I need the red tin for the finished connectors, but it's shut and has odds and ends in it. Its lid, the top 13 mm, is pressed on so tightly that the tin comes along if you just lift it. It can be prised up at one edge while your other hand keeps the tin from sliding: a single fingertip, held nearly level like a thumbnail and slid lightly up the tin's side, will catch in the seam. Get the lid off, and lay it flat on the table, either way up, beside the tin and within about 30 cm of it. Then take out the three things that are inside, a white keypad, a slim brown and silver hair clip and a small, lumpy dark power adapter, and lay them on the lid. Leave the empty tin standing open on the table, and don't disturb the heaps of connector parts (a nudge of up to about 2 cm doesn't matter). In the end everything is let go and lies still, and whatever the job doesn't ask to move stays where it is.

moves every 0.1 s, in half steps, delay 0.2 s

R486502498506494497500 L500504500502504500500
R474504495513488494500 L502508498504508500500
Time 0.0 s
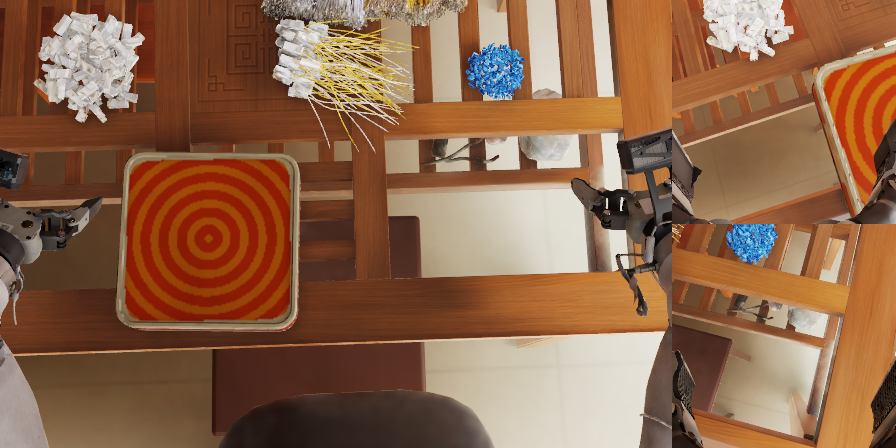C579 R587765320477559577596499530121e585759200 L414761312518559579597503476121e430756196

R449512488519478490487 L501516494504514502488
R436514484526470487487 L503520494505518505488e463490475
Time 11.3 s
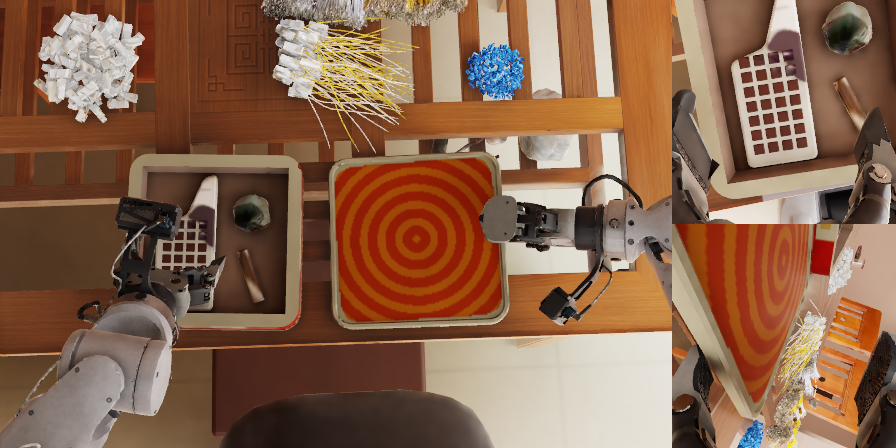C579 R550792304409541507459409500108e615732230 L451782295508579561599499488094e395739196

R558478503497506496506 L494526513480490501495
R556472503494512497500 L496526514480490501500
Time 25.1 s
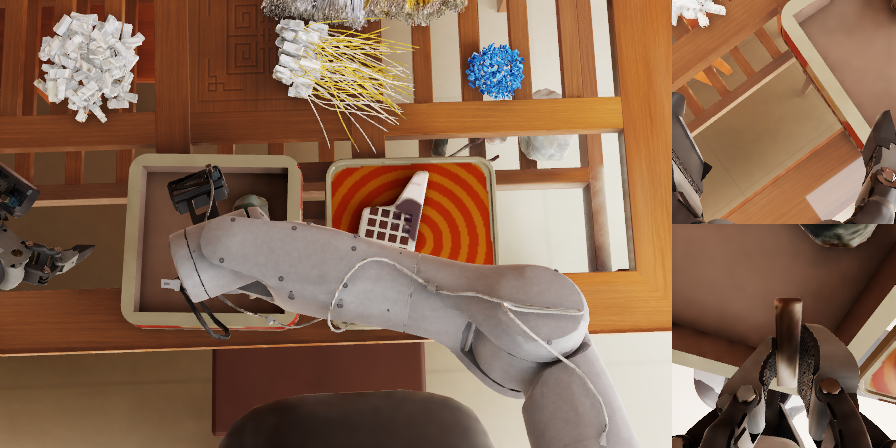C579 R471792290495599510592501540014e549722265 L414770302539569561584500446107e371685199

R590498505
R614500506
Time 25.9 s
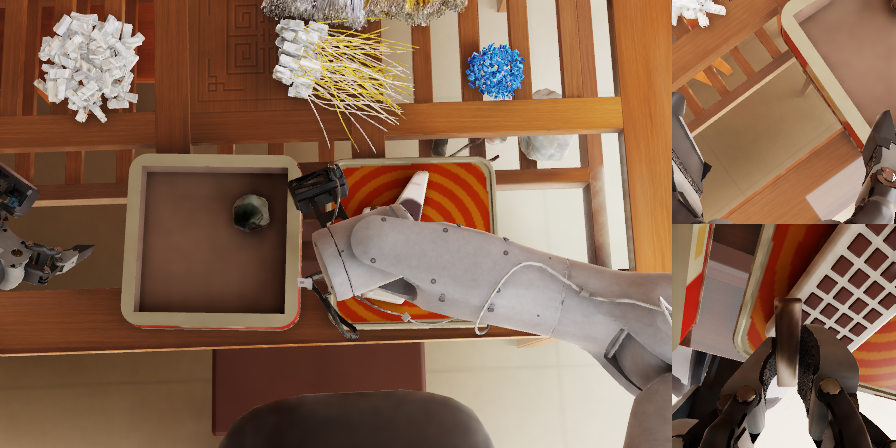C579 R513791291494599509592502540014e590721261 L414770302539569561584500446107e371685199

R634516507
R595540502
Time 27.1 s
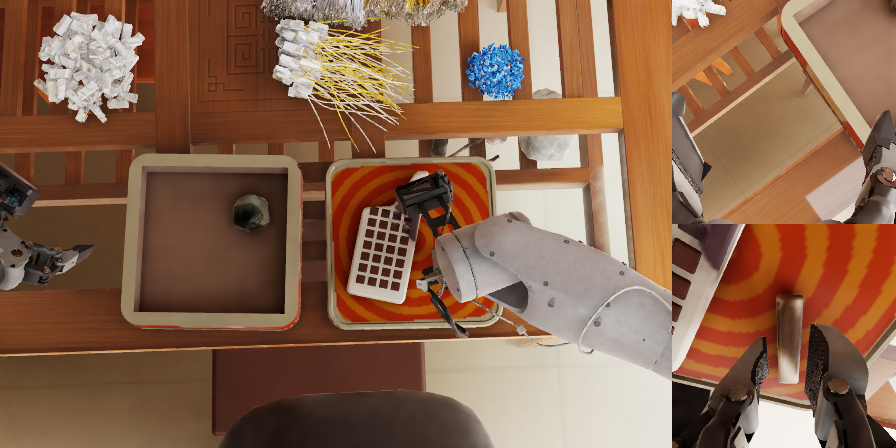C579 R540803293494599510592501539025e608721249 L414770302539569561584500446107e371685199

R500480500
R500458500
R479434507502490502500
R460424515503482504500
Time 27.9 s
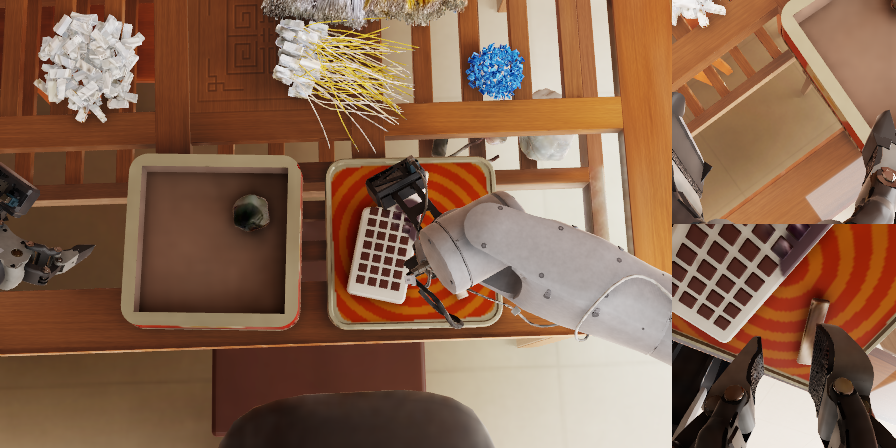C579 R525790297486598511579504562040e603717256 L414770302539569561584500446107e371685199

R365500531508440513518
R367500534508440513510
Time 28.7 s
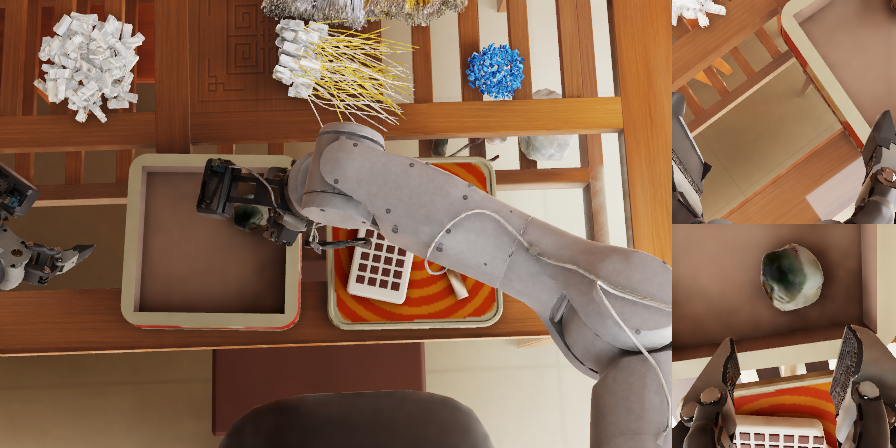C579 R475791311462592501506501600064e565718268 L414770302539569561584500446107e371685199

R490524499502492502500
R499510496
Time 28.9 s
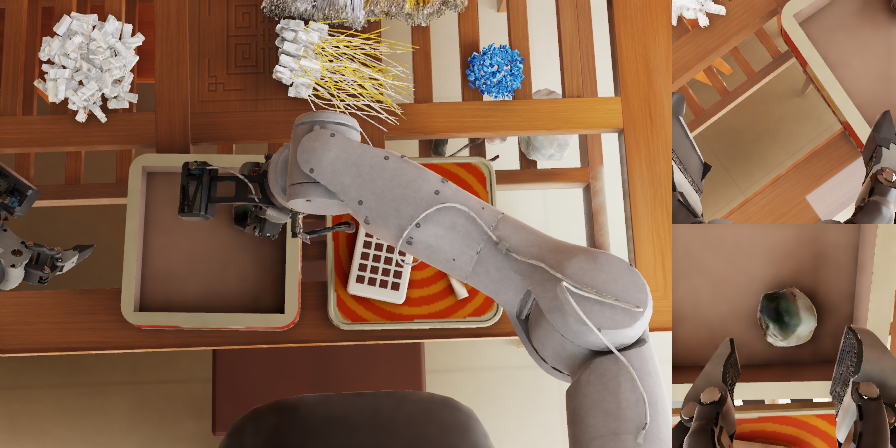C579 R471793312459591500499500600064e560719267 L414770302539569561584500446107e371685199

hold
hold
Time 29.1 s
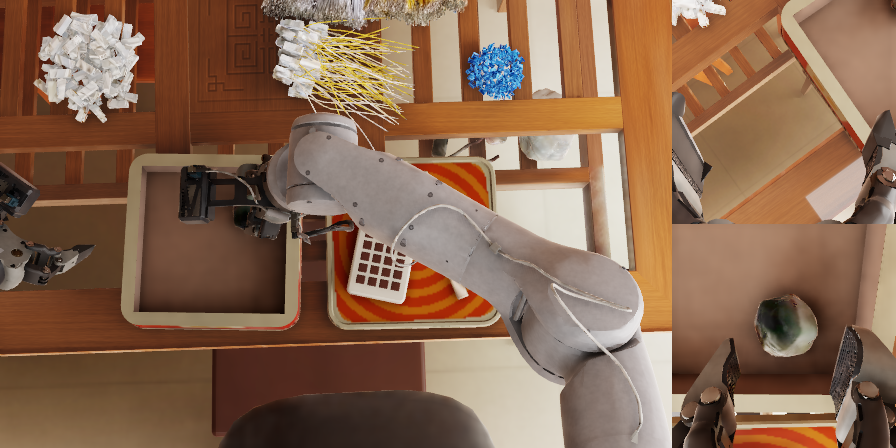C579 R471795311459591499499500600064e560719267 L414770302539569561584500446107e371685199

R498512498
R498524498
R498536498498498498500
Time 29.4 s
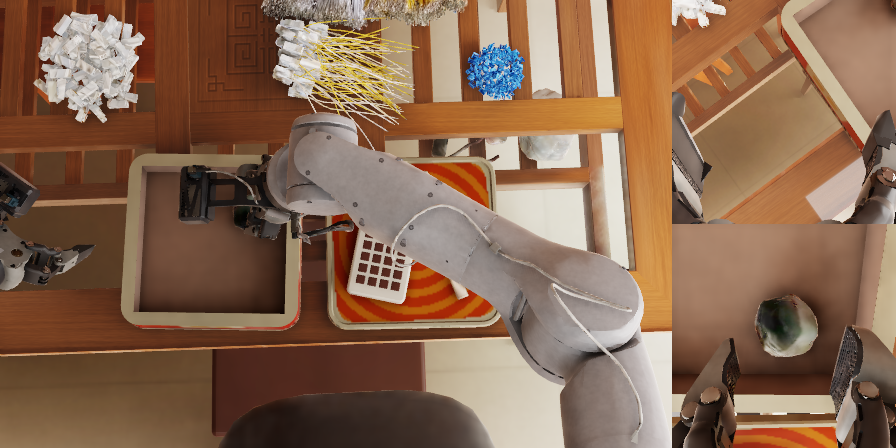C579 R470795311459591500498500600064e559720267 L414770302539569561584500446107e371685199

R496542498
R496534498
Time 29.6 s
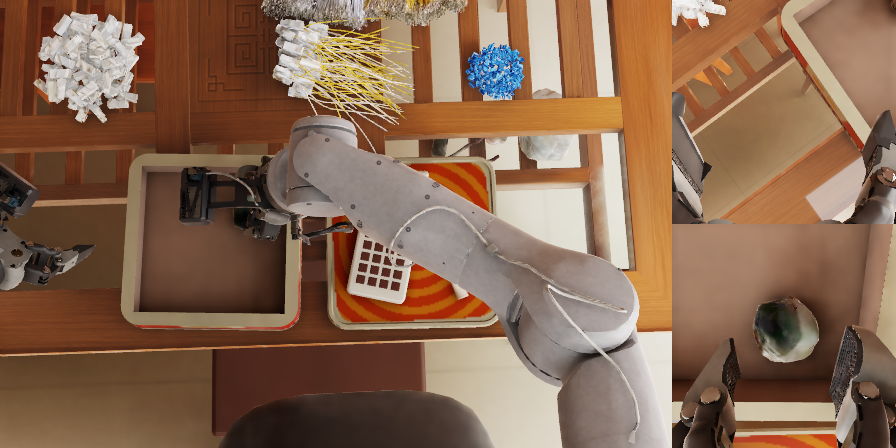C579 R471798311459591499498500600064e558721267 L414770302539569561584500446107e371685199

R499524496
R498514498
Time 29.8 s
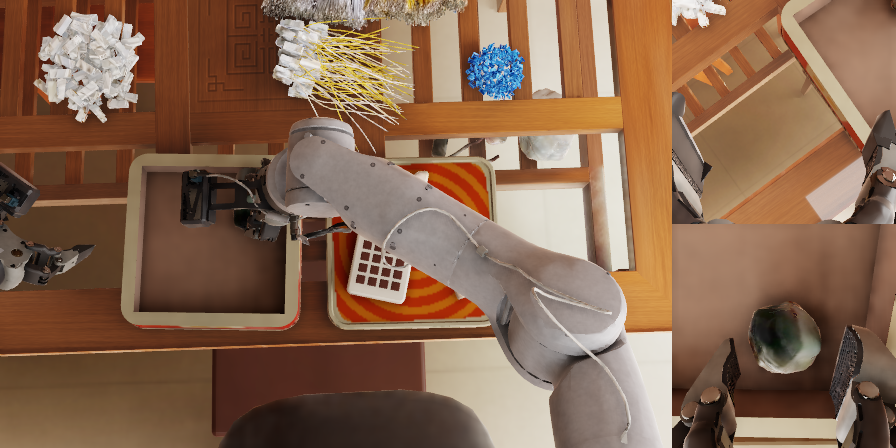C579 R470802311459591499498500600064e556722266 L414770302539569561584500446107e371685199

R500512498
R500506498500498500460
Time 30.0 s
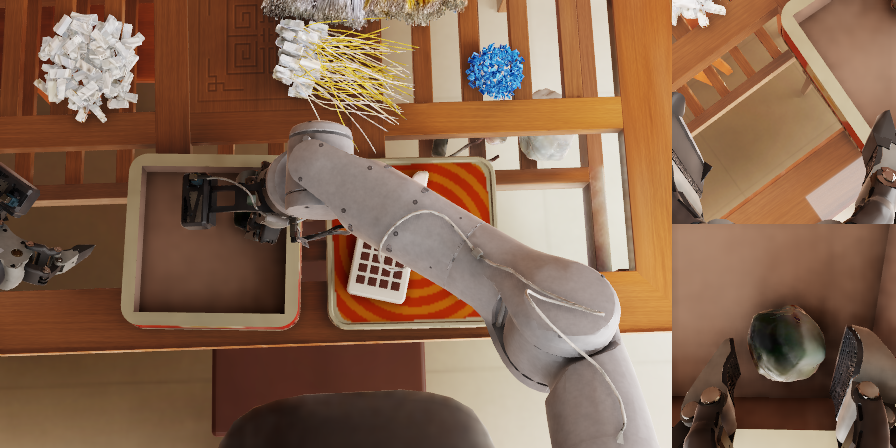C579 R470804311459591499498500600064e555722265 L414770302539569561584500446107e371685199

R500502498500498500460
R498492500500500500460
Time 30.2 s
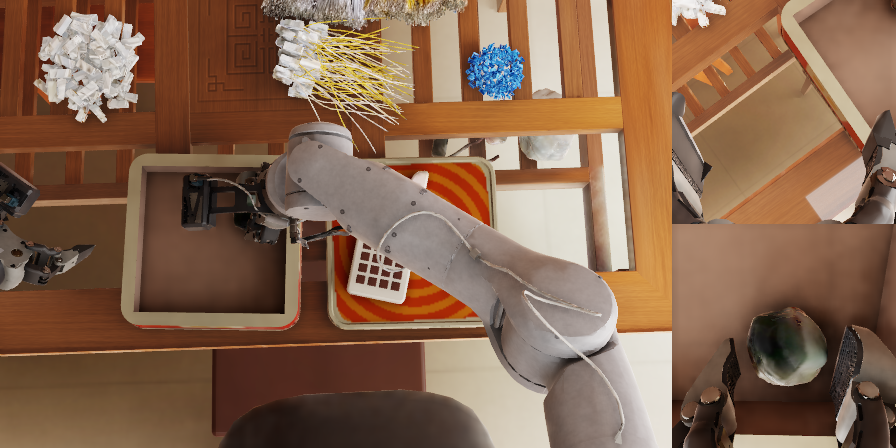C579 R470804311459591498497501600052e555722265 L414770302539569561584500446107e371685199

R500484500500500500460
R500460502500500500460
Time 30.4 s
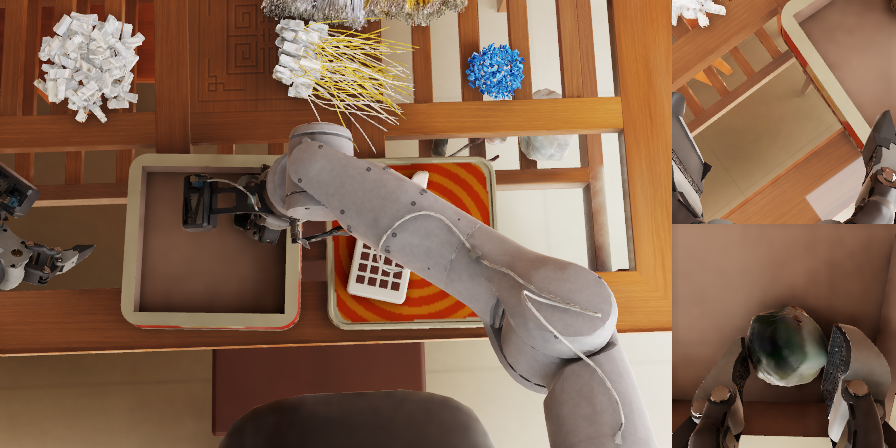C579 R470804311460591498497501600051e555722265 L414770302539569561584500446107e371685199

R501440504500502500460
R497436506
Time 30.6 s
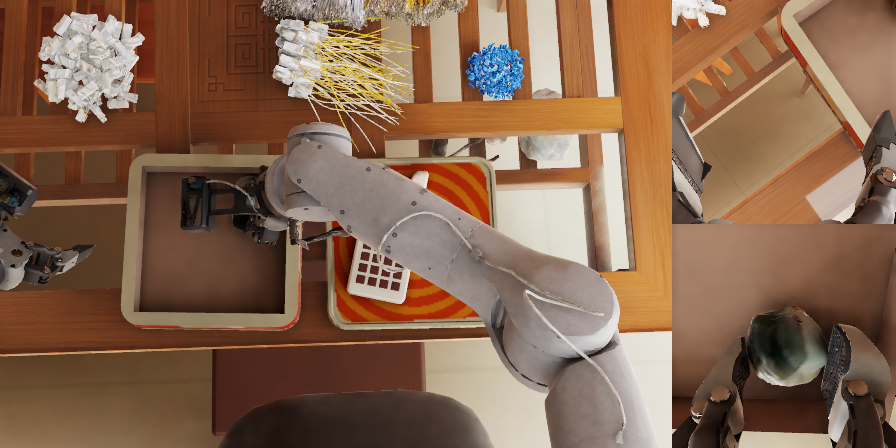C579 R470801310460592497497501600051e556721266 L414770302539569561584500446107e371685199

R499442506
R500466504
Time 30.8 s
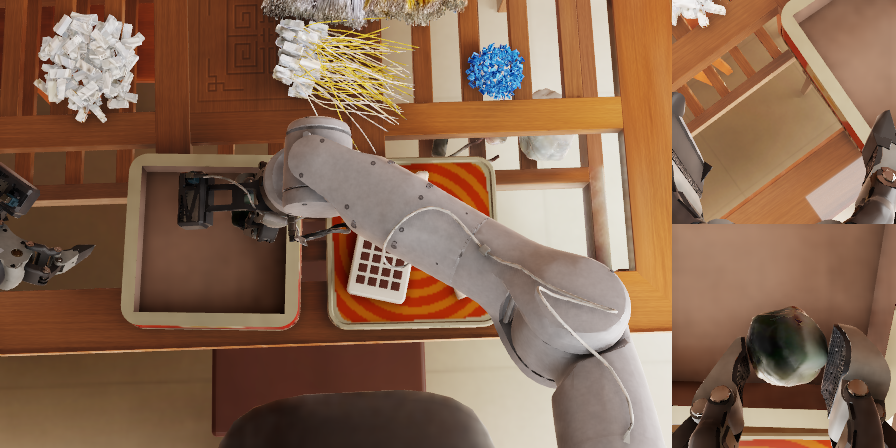C579 R470795310460592498497501600051e558719267 L414770302539569561584500446107e371685199

R499486506e504506499
Re500510496
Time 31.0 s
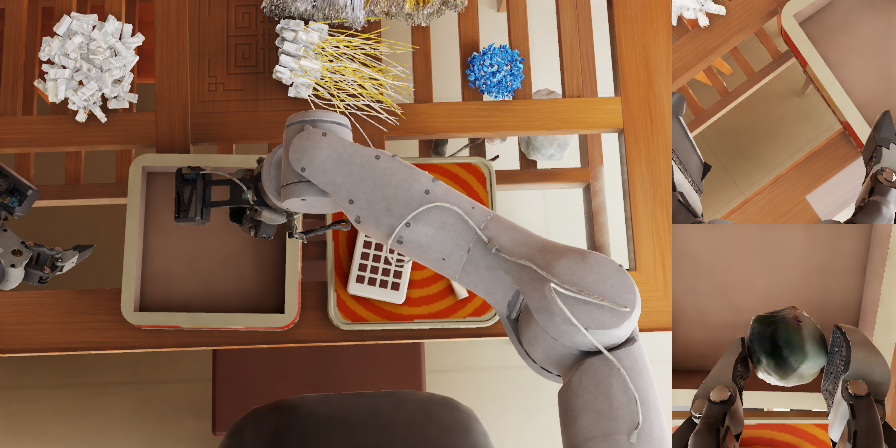C579 R470791310460591498497501600051e559718268 L414770302539569561584500446107e371685199

hold
hold
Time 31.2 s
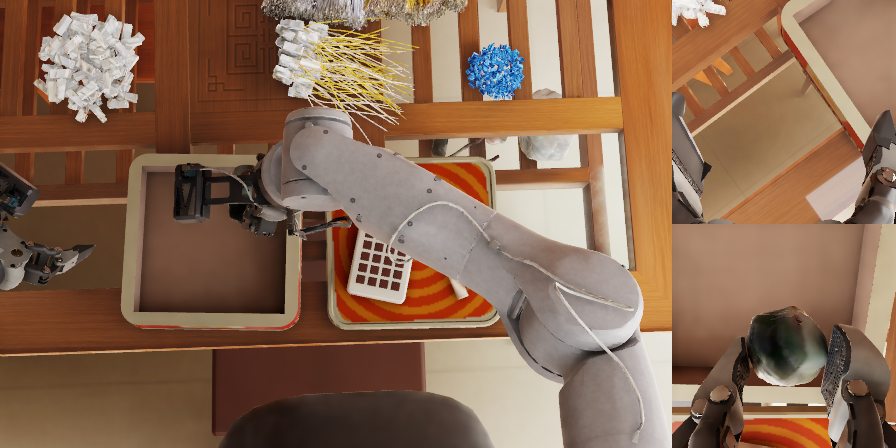C579 R470791311460591498497501600051e559719267 L414770302539569561584500446107e371685199

hold
hold
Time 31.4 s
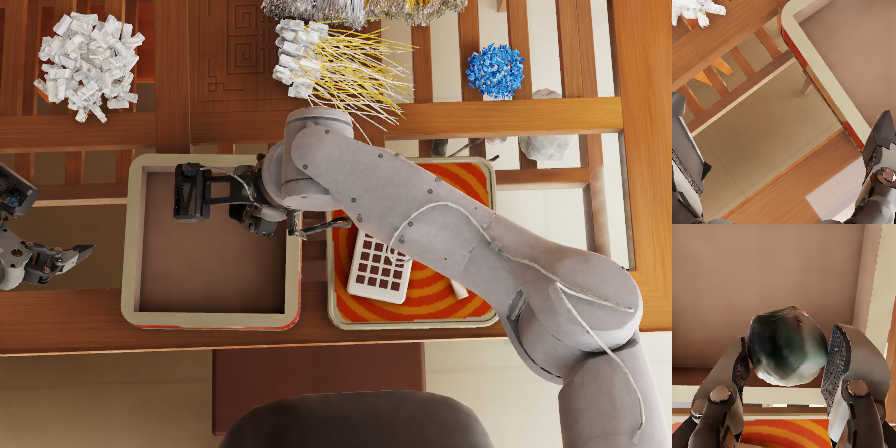C579 R470791311460591498497501600051e560719267 L414770302539569561584500446107e371685199

R520498501
R538498503
R572500507500506500490
R594500508500510500490
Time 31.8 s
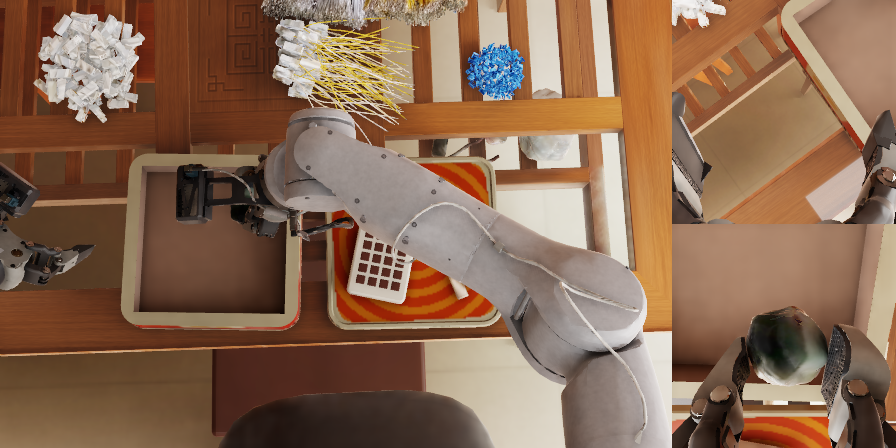C579 R473791311460591498497501600051e563719267 L414770302539569561584500446107e371685199

R620500511500514500490
R632500510500516500490
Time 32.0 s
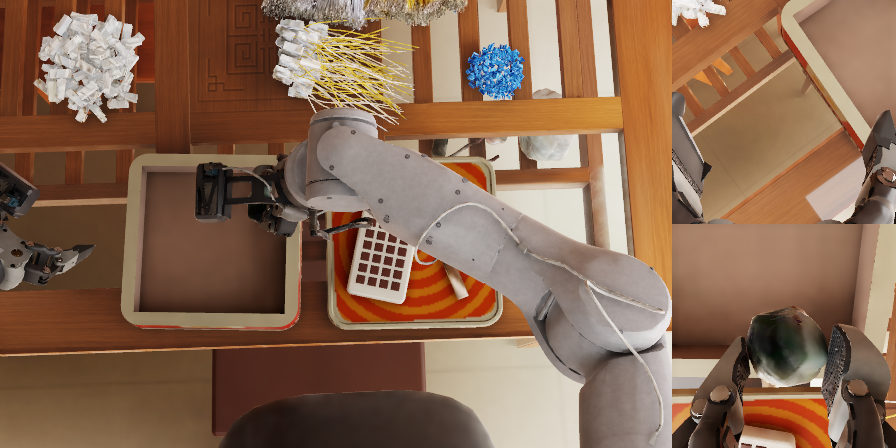C579 R481790311459591499500501600051e571719267 L414770302539569561584500446107e371685199

R640500511500518500490e612512458
R640498509500518500490e605512449
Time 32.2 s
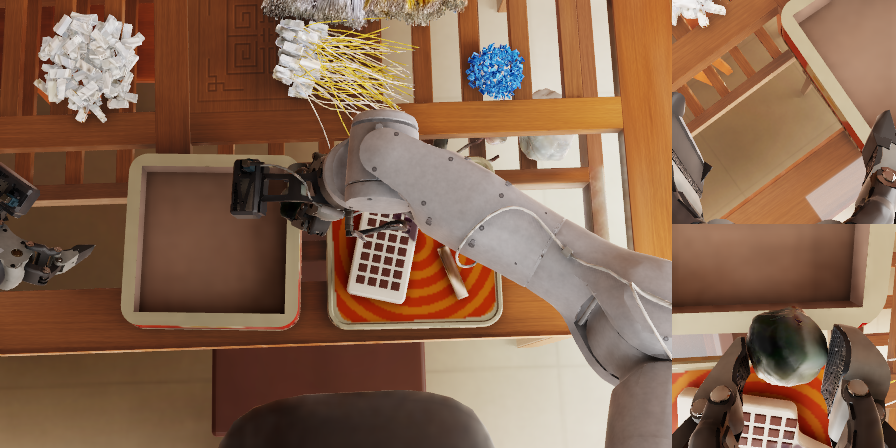C579 R494790312459591502505500600051e582720264 L414770302539569561584500446107e371685199

R638500507500518500490
R640500509500518500490
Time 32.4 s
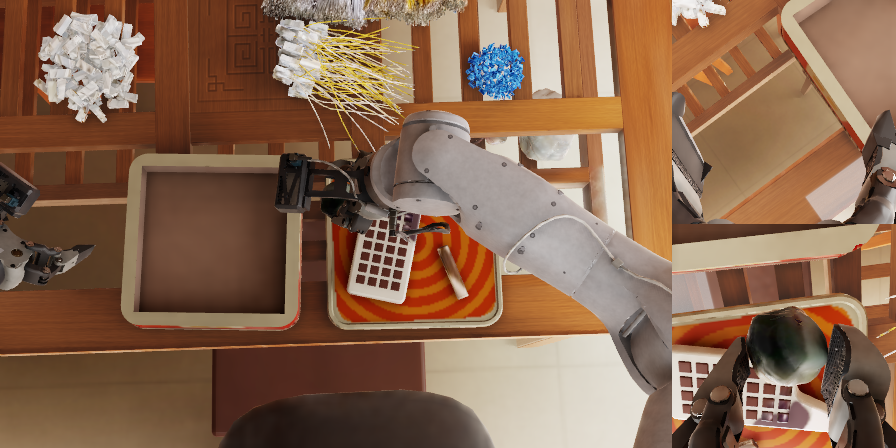C579 R507790313459591504511500599051e592720260 L414770302539569561584500446107e371685199

R638508509500518500490
R638516509500516500490
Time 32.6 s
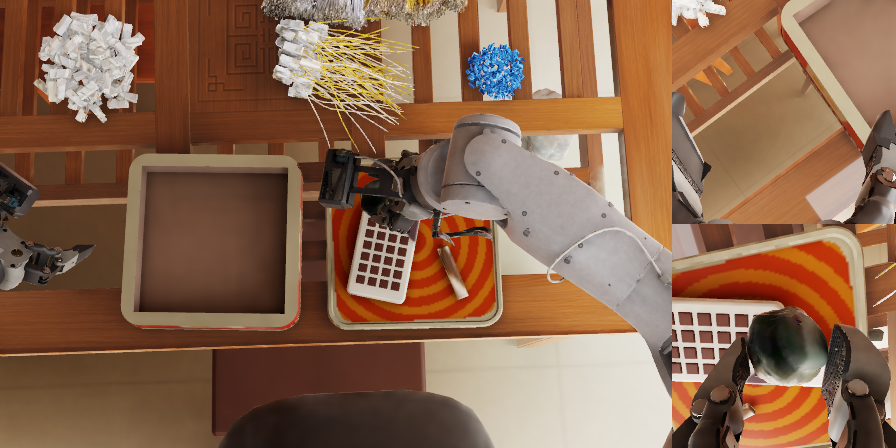C579 R520790314459591506516500599051e601720255 L414770302539569561584500446107e371685199

R596540504500510498490
R558560503e509524475
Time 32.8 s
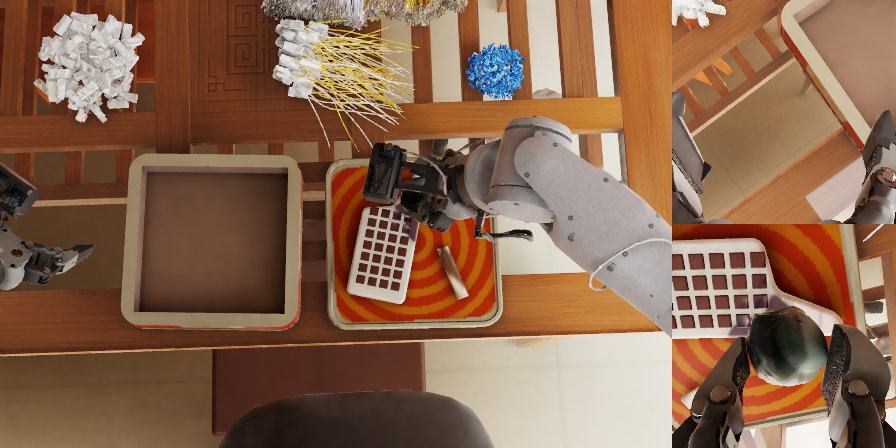C579 R533791315459591508521501598051e608719250 L414770302539569561584500446107e371685199

R521556497e494530487
R506544497
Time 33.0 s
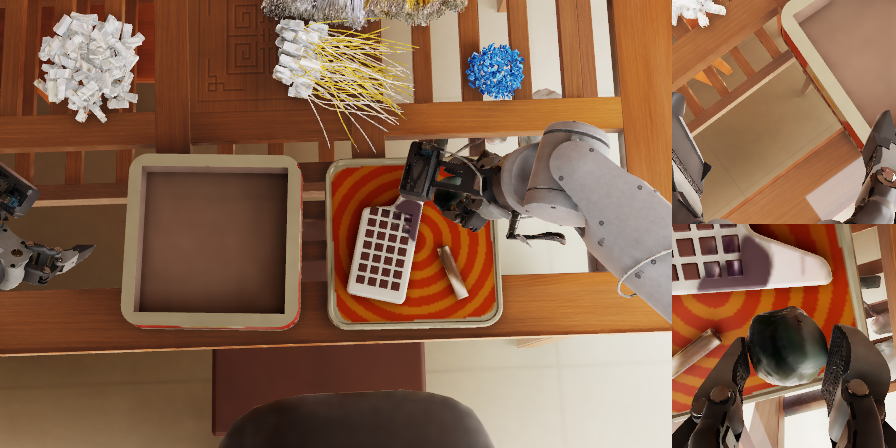C579 R540796316461591510523499597051e610720247 L414770302539569561584500446107e371685199

R496522498500500502515
R498510498498500502515
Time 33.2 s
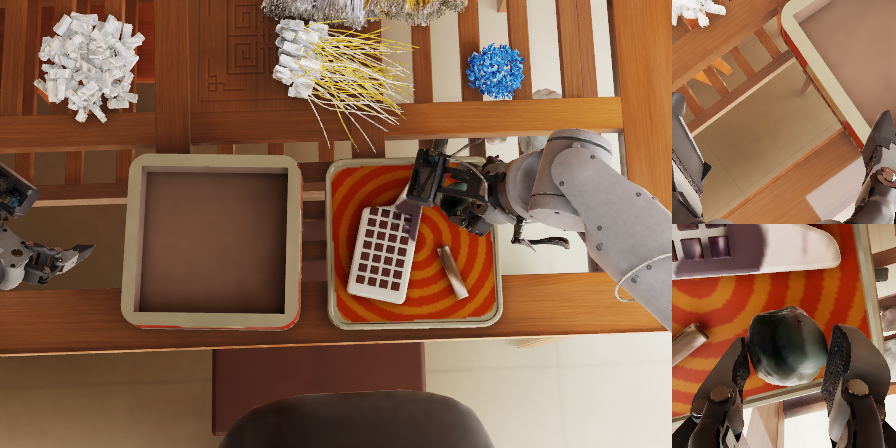C579 R541801316461591510524500597051e610722247 L414770302539569561584500446107e371685199

R500504498498500500513
hold
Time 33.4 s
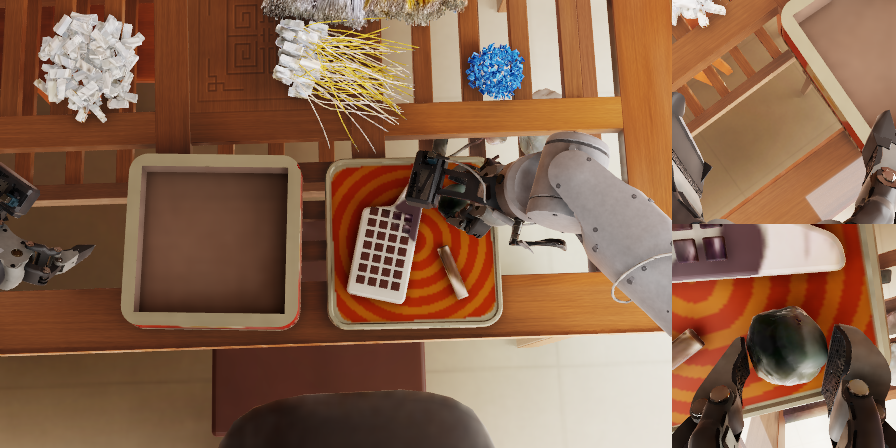C579 R541802315460591509524501597061e609723247 L414770302539569561584500446107e371685199

hold
hold
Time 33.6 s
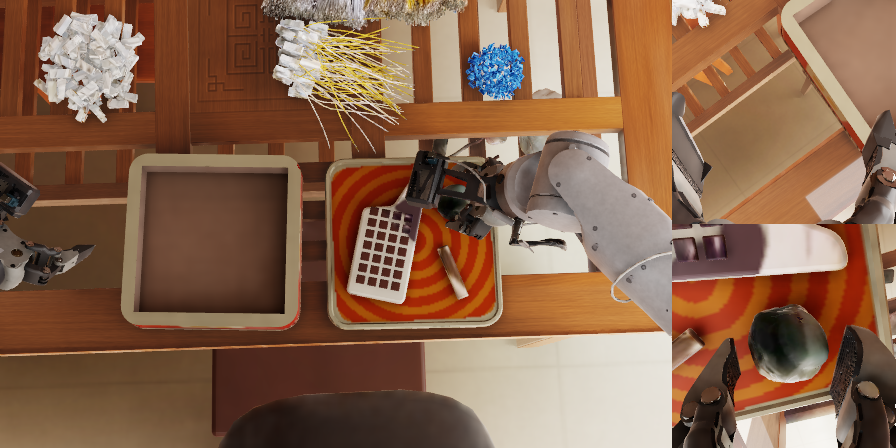C579 R541802315460591509524501597064e609723247 L414770302539569561584500446107e371685199

R500482500
R500464500
R502440500506500515507
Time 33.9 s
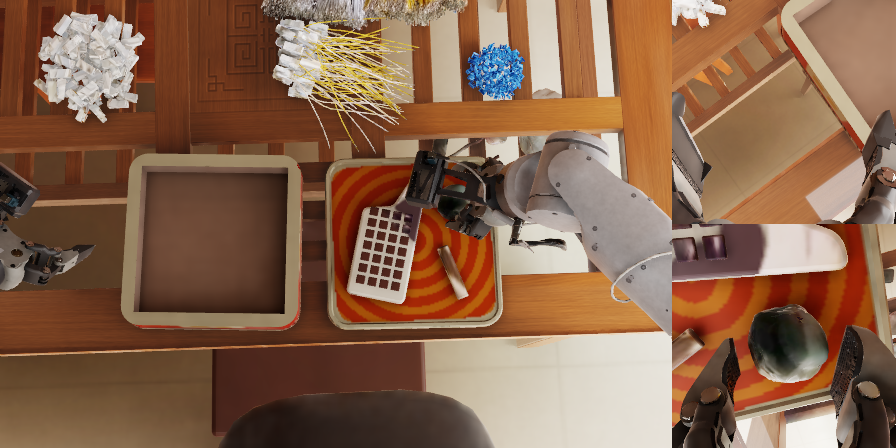C579 R541801315460591508524501597064e609722247 L414770302539569561584500446107e371685199

R504426497510500530507
R523418477511502538524
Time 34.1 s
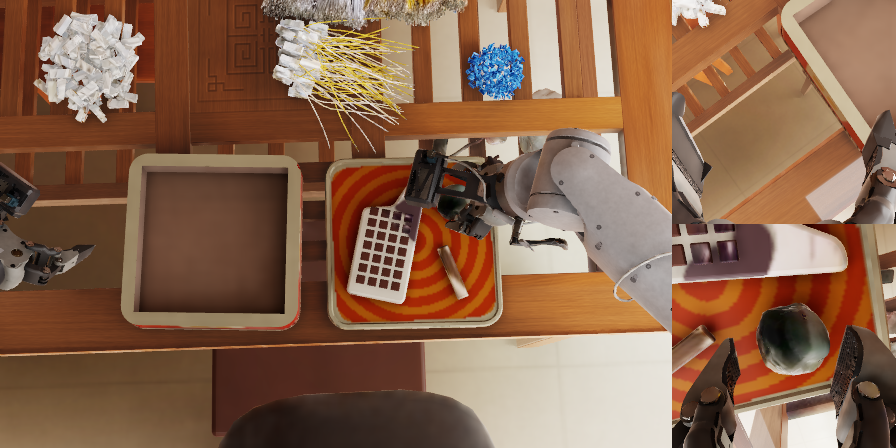C579 R539795315456589510523501597067e612721245 L414770302539569561584500446107e371685199

R531412460511502544521
R538426452509502537526
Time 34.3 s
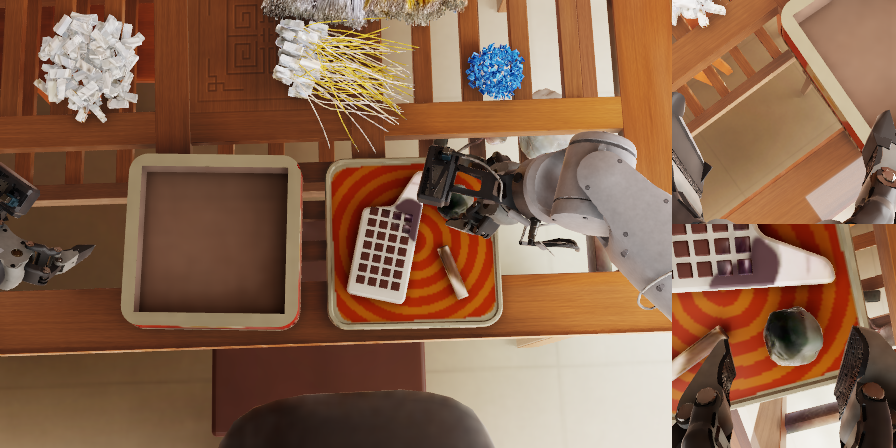C579 R540787313443581513523500597078e618718239 L414770302539569561584500446107e371685199

R538442452508502531516
R529462461505500523515
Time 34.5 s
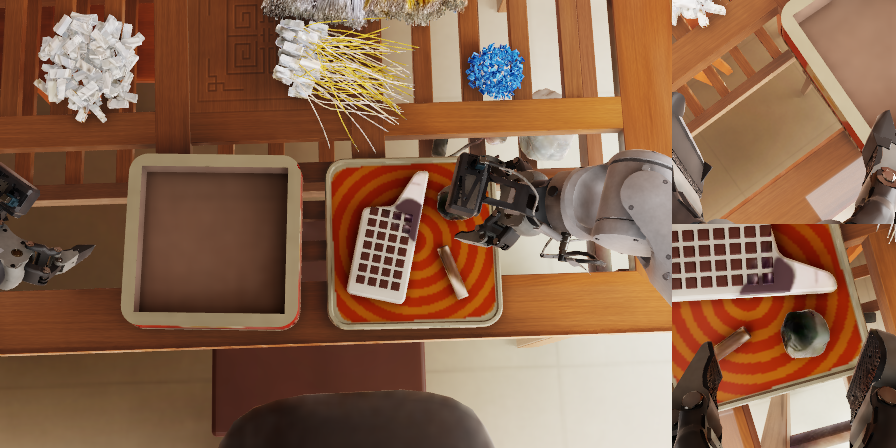C579 R543778309431571517523500597095e624714232 L414770302539569561584500446107e371685199

R526478473504502515508
R514490486501502506500
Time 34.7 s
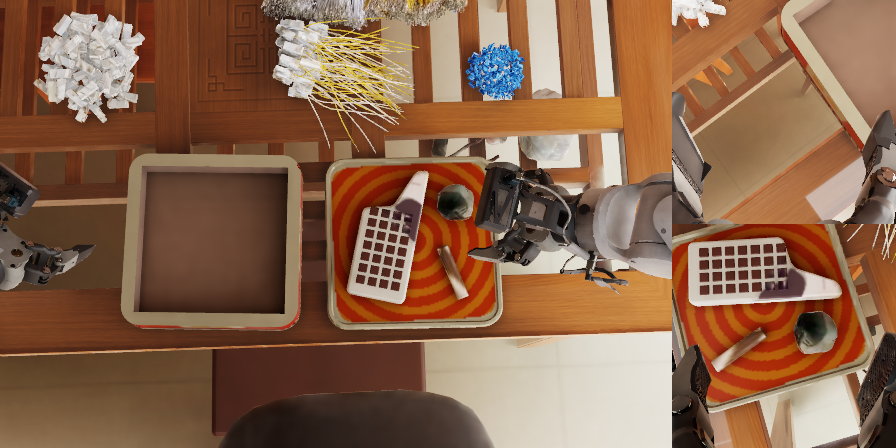C579 R545773304425563518523500597106e628711226 L414770302539569561584500446107e371685199

R509500493
hold
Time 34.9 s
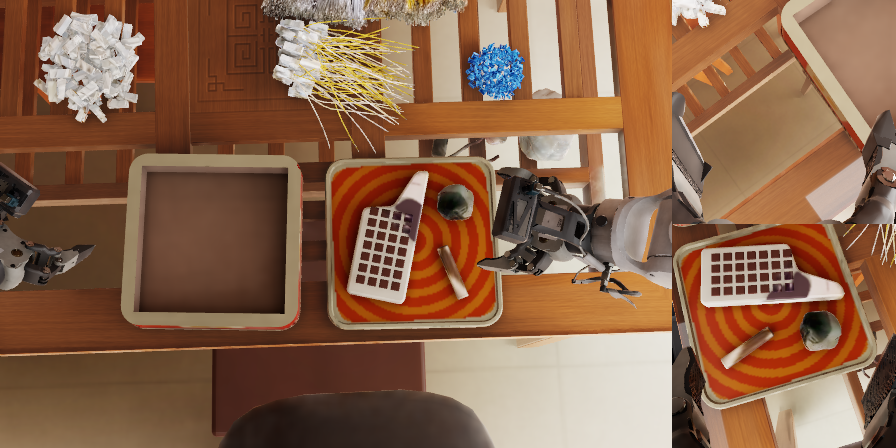C579 R547772303423561519524500597110e629709224 L414770302539569561584500446107e371685199

hold
hold
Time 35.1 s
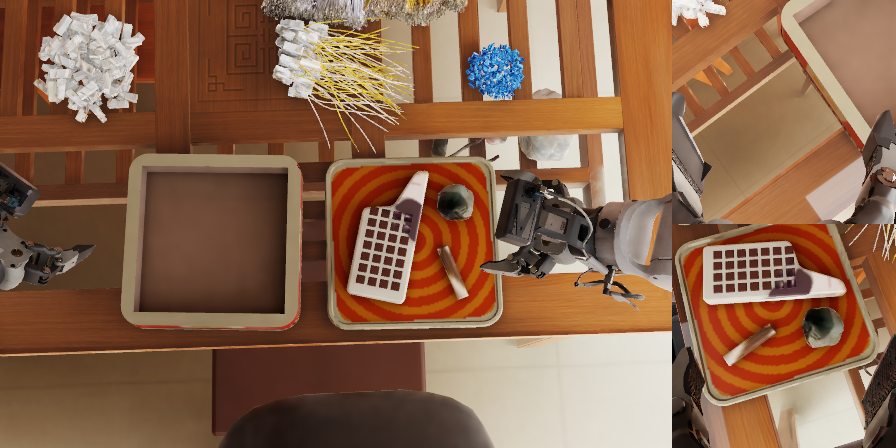C579 R547772303423561519524500597110e629709223 L414770302539569561584500446107e371685199

hold
hold
